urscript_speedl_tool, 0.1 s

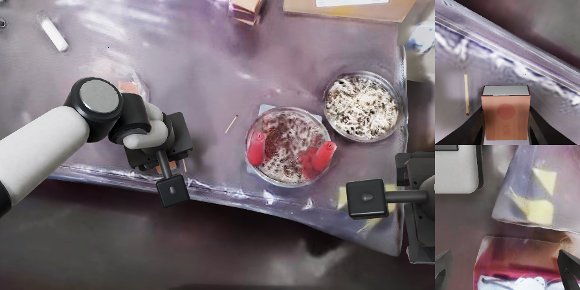R 258 581 113, -1 100 -1, 1 1 100, 89. L -95 721 244, 0 100 0, -95 0 -32, 34. Camera 739, 0 94 35, 100 0 0

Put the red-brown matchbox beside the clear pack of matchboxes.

speedl(in_tool([0.000, 0.000, 0.000, 0.00, 0.00, 0.00]), a=5) # right
rq_move(3) # right
speedl(in_tool([-0.003, 0.002, -0.017, 0.00, 0.00, 0.00]), a=5) # left
rq_move(176) # left
